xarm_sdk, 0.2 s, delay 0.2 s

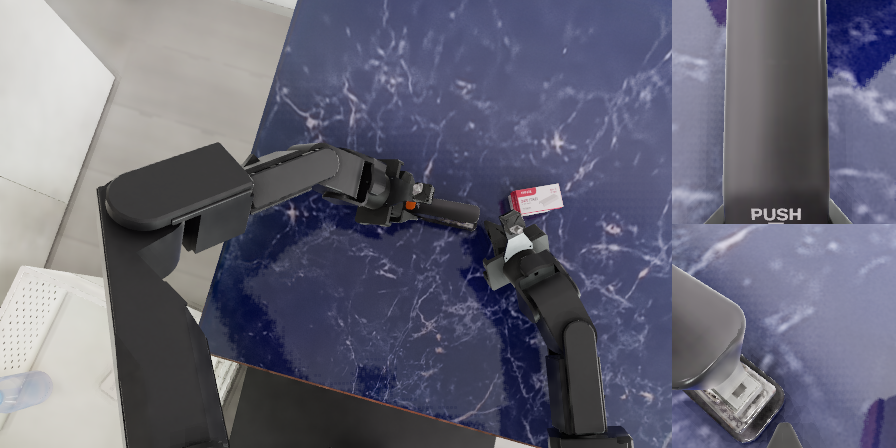R 418 -79 30, 58 49 -65, 65 -76 0, 0. L 424 47 22, 2 -70 -71, -100 -2 -1, 32. Camera 227 126 1111, 13 3 -99, 24 -97 0
right.set_servo_cartesian([417.9, -79.2, 29.7, -179.8, -49.6, 40.1])
right.set_gripper_position(0)
left.set_servo_cartesian([424.0, 47.3, 21.8, -179.4, -44.4, -89.5])
left.set_gripper_position(274)

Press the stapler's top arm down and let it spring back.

right.set_servo_cartesian([414.5, -75.0, 91.6, -179.9, -44.9, 40.5])
left.set_servo_cartesian([424.1, 47.4, 21.8, -179.5, -44.4, -89.4])
left.set_gripper_position(0)
